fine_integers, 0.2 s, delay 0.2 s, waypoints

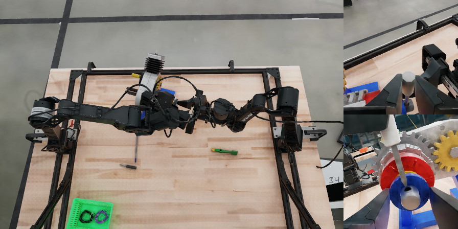R 126 -10 153, 27 96 1, 93 -26 -25, 35. L 120 -3 222, 73 -46 -50, -53 -85 0, 10. Camera -276 -16 1053, 38 2 -92, 0 -100 -3
12623,-950,15251,-14827,-8456,-12275,3527,12015,-268,22197,24021,-6929,13903,1043

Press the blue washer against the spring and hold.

12646,-915,15279,-14806,-8467,-12261,2476,12017,-229,21586,23962,-6835,13929,0
